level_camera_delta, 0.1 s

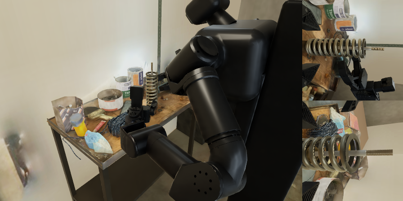R 17 474 994, -88 31 -35, -37 0 93, 90. L -23 473 822, 16 17 97, 99 0 -16, 60. Camera 648, 0 49 87, 100 0 0

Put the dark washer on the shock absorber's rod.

R520518514506499489499 L500500500500500500502
